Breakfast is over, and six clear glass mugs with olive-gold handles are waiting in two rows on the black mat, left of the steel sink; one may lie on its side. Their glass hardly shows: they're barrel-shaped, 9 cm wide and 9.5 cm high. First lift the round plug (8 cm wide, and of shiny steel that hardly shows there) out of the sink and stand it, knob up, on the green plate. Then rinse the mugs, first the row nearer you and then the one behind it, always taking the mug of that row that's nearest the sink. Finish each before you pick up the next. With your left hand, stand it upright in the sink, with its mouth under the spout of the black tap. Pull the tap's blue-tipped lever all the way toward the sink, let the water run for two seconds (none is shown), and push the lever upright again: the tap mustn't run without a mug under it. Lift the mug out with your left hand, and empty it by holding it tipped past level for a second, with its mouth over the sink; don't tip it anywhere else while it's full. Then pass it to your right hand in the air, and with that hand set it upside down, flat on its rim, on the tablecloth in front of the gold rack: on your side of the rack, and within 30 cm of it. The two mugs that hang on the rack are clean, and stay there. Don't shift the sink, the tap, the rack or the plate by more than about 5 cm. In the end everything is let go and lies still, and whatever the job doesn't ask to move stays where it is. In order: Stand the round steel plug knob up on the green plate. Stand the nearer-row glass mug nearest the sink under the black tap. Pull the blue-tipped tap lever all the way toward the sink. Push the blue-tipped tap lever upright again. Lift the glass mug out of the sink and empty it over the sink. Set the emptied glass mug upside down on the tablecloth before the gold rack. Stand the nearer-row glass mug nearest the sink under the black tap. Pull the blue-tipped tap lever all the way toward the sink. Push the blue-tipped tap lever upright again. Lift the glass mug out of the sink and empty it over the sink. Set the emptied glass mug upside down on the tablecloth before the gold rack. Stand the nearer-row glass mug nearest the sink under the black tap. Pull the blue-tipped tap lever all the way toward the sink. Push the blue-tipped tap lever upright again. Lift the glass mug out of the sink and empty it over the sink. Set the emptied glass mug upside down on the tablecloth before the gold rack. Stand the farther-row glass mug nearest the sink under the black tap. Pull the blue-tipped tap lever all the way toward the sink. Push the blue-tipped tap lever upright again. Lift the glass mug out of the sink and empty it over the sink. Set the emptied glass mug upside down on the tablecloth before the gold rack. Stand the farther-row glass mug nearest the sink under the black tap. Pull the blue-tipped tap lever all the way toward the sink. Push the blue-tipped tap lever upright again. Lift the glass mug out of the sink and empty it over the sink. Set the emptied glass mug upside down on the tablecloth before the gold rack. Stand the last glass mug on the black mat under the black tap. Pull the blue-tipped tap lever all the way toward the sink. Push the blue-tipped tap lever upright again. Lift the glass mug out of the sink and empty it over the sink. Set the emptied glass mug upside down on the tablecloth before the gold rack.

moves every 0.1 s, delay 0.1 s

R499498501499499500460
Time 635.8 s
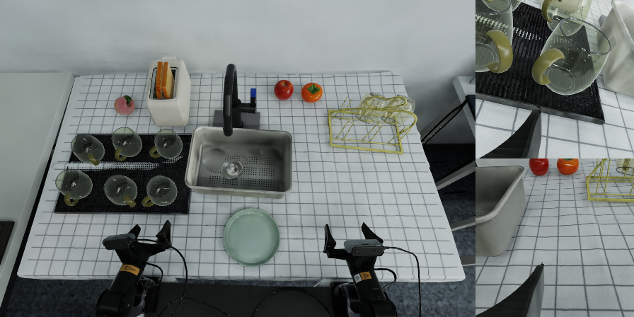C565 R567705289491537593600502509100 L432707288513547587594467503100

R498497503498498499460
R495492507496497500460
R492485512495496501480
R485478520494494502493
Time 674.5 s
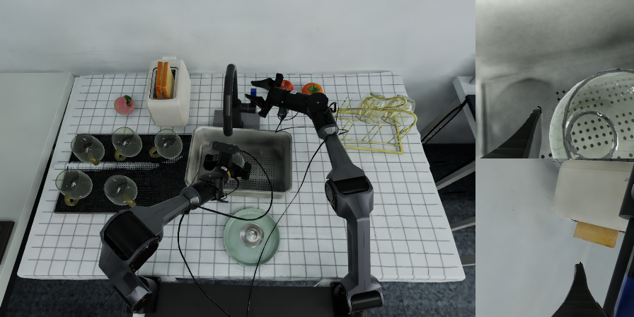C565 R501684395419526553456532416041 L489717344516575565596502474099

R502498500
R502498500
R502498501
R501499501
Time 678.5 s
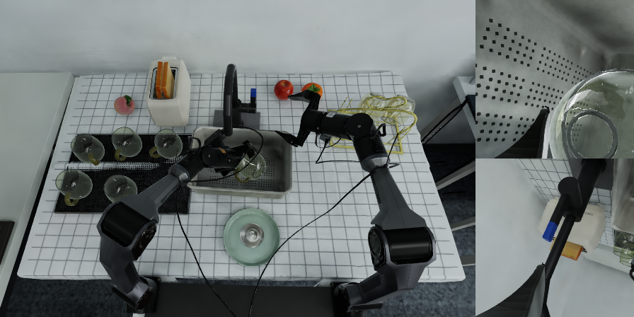C565 R526671360436551557465547419099 L500708344556577530573437528088

R512503460498500487500 L519474494486497478490
R511503459498500488500 L520473492486498479490
R511504458498500488500 L520472490486498479490
R510505458498499488500 L522470488485499479490
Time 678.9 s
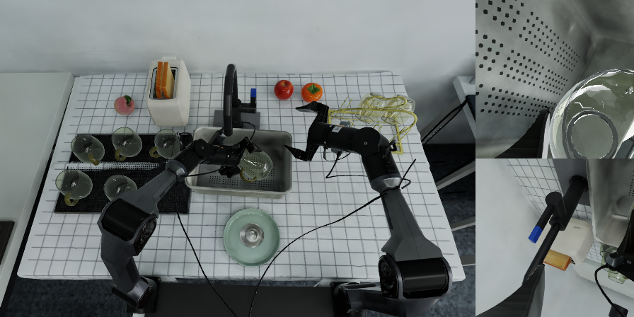C565 R530669348444559559470552420099 L504705343569570520558431544088

R510505458498499488500 L523469485485499478490
R511506457498499488500 L525467484484499478490
R511506457498500487500 L526465483484499478490
R512506458498500488500 L528464481483499478490
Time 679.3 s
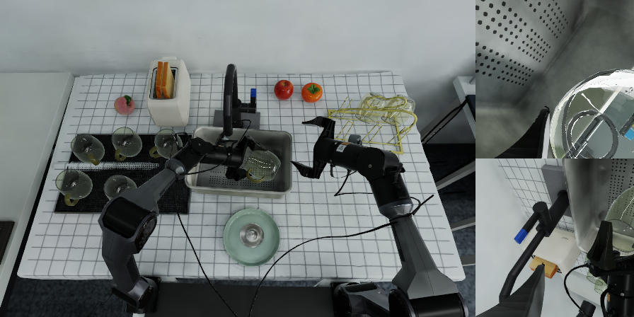C565 R534668335452565559477556420099 L509700340580559511543431558088

R512506461497500488500 L529463480483499478490
R509508472497500491500 L523469484488500483490
R507508478497500493500 L522470483489501485490
R507509481498500494500 L521471484489501486490
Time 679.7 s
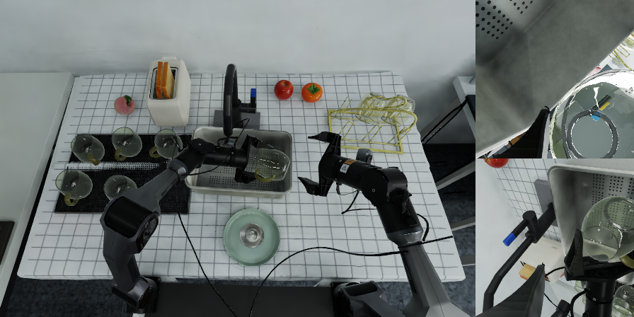C565 R537666325460569560481558421099 L514694337589546506529435570088

R506508481498500494500 L520471484489501486490
R504508485498499495500 L517473486492501488490
R504508488497499496500 L515474487494502489490
R503509489497499496500 L514475488494502490490
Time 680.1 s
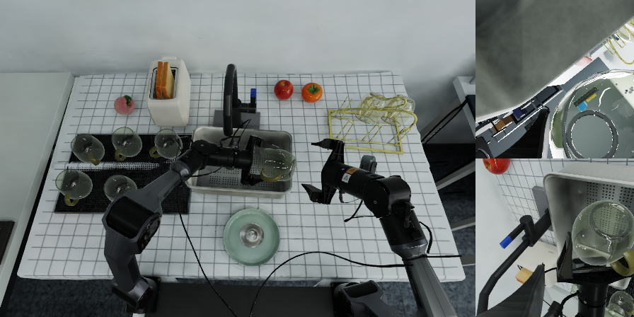C565 R539666320464571561483559421099 L518691335592539504522440577088

R503509489497499496500 L513475488494502490490
R503508490498499496500 L513476488495502490490
R503508490498499497500 L513476489496502490490
R503508491498500497500 L512476489496502490490
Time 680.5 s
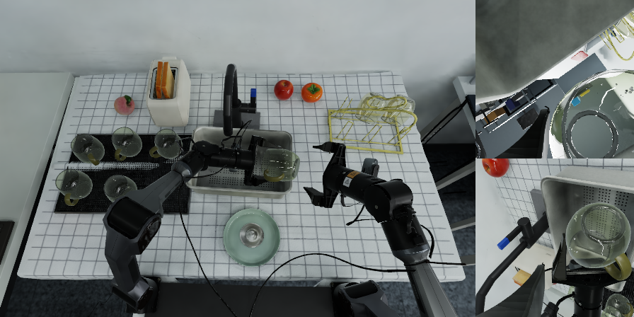C565 R539666318465572561485559421099 L520689334593536503519444581088

R502508491497500497500 L512476488496503491490
R501508493497499497500 L510478489497503492490
R501508494497499497500 L508480490498503493490
R501508495498499498500 L507480491499503493490
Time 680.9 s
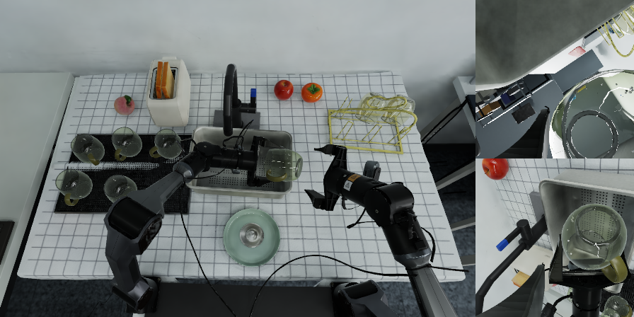C565 R540666317466572561485559421099 L522688333594533502517446583088

R500507496 L506480492500503493490
R500507496 L506481492500503494490
R500507497 L506481492500503494490
R500506498 L505483493500502495490
